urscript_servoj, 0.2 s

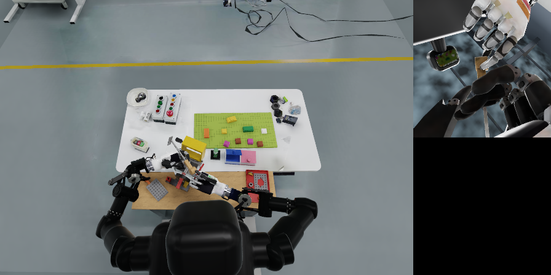R joints 38 -31 12 116 29 12 18, 295 31 341, 47 36 80, 49 65 -58, 24, tips -71 111 181, -80 165 200, -69 120 145, -87 120 134, -108 124 126. L joints -20 26 -70 -90 16 -44 24, 331 70 329, -42 -63 65, 63 -72 -28, 33, tips -1 139 171, 4 196 183, 17 143 132, 32 153 122, 53 161 116. Camera 17 -17 1193, 45 -1 -89, -1 -100 0
servoj([0.6649, -0.5428, 0.2113, 2.0245, 0.5055, 0.2162, 0.3169]) # right
rq_move(189) # right
set_thumb([-0.071, 0.111, 0.181]) # right
set_index([-0.080, 0.165, 0.200]) # right
set_middle([-0.069, 0.120, 0.145]) # right
set_ring([-0.087, 0.120, 0.134]) # right
set_little([-0.108, 0.124, 0.126]) # right
servoj([-0.3533, 0.4468, -1.2193, -1.5666, 0.2869, -0.7653, 0.4271]) # left
rq_move(166) # left
set_thumb([-0.001, 0.139, 0.171]) # left
set_index([0.004, 0.196, 0.183]) # left
set_middle([0.017, 0.143, 0.132]) # left
set_ring([0.032, 0.153, 0.122]) # left
set_little([0.053, 0.161, 0.116]) # left

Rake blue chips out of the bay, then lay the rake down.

servoj([0.6649, -0.5422, 0.2114, 2.0252, 0.5055, 0.2162, 0.3177]) # right
rq_move(240) # right
servoj([-0.3576, 0.4707, -1.2516, -1.4781, 0.3483, -0.8654, 0.3961]) # left
rq_move(153) # left
set_thumb([-0.001, 0.140, 0.171]) # left
